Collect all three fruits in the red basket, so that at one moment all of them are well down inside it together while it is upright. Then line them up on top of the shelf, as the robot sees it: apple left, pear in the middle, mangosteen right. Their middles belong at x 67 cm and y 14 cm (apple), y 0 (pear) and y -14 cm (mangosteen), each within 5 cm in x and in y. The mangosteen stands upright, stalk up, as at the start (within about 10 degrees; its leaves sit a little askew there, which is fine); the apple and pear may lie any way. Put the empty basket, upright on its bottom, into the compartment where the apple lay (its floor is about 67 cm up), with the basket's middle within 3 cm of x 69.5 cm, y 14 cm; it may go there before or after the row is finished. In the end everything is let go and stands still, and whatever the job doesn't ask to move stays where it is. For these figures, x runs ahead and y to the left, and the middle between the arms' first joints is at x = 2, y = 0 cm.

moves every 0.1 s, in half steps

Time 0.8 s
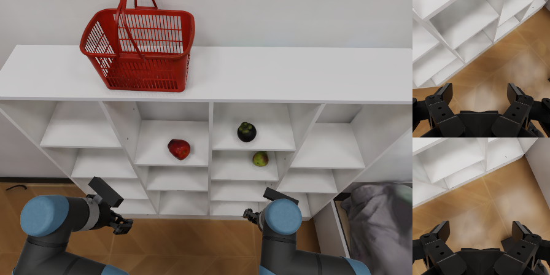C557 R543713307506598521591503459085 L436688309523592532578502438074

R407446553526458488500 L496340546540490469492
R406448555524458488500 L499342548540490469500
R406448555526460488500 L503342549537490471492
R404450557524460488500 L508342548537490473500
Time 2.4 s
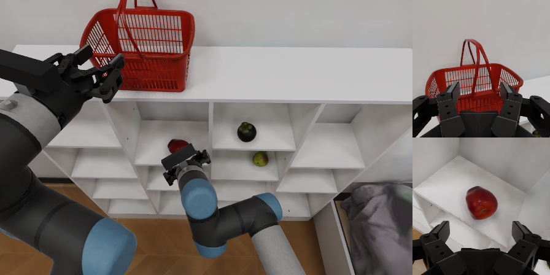C557 R481685351481568571586478545085 L455574345533513594594501467056

R482502512502492499500 L529422531517492492500
R490502506 L521444522510494492500
R496504499 L511478513505498497500
R498504499 L506492508
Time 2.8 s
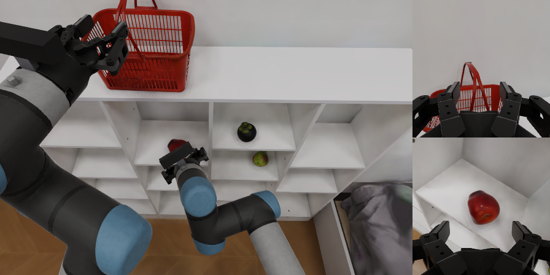C557 R479685352479567571585477547085 L458564349530505595595500470056

R498504499 L503504503
R498504499 L503504503
L501506502
L501506502
L501504502
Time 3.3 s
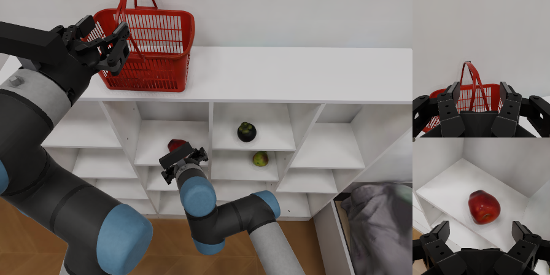C557 R479685352479568571585477547085 L458564349530505595595500470056

hold
hold
R496514514501498498500 L502502515500490500500
R495526528501494498500 L506502531500480500500
R489544547501490498500 L510504553500470500500
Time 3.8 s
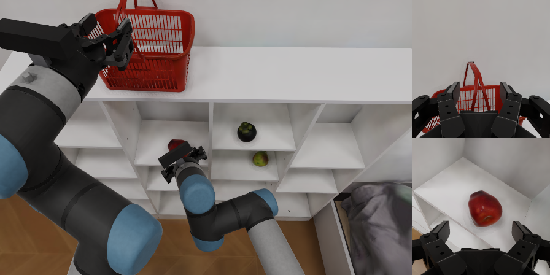C557 R478688355478568570584476549085 L459564353523506597597500477056

R490552558499488498500 L512504563500466500500
R489558563499488498500 L512504570500472500492
R491554562501488498500 L510504569500480500492
R494544552502490501500 L506504560500492500487
